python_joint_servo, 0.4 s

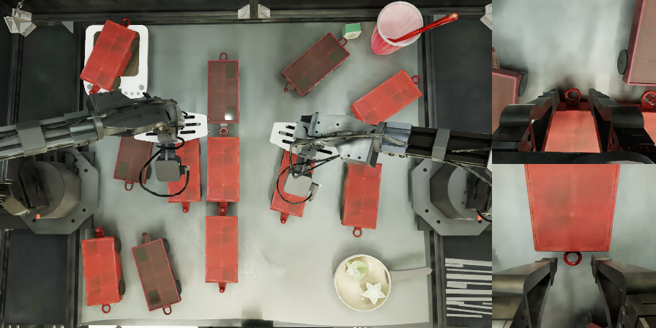R joints -16 12 21 -1 56 -90, 104 -113 48, 0 2 -100, 24 97 2, 34. L joints 21 5 30 1 55 110, 137 164 45, 0 -1 -100, 5 -100 1, 33. Camera 2 -6 850, 7 3 -100, 0 -100 -3
right.servo_j([-0.272, 0.208, 0.375, -0.018, 0.983, -1.569])
right.gripper.move(0.034)
left.servo_j([0.375, 0.091, 0.532, 0.021, 0.956, 1.925])
left.gripper.move(0.033)

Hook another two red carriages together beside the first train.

right.servo_j([-0.272, 0.226, 0.389, -0.019, 0.950, -1.568])
left.servo_j([0.375, 0.114, 0.544, 0.021, 0.923, 1.925])
left.gripper.move(0.034)
